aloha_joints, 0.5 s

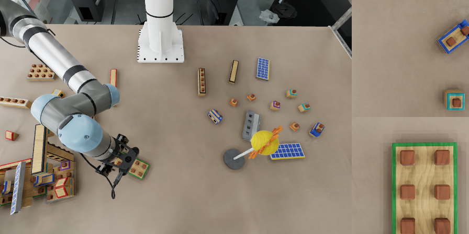R joints 47 -38 56 -74 121 -9, 663 -174 47, 0 0 -100, 88 -47 0, 82. L joints -87 -85 -100 -85 -135 -8, 454 789 224, -4 0 -100, 10 -100 0, 88. Camera 800 5 697, -43 7 -90, 6 100 5
[-1.510, -1.492, -1.747, -1.482, -2.364, -0.141, 1.00, 0.821, -0.657, 0.985, -1.294, 2.120, -0.159, 0.93]

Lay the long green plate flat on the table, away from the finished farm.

[-1.510, -1.492, -1.747, -1.482, -2.364, -0.141, 1.00, 0.795, -0.632, 0.858, -1.175, 2.106, -0.136, 0.93]
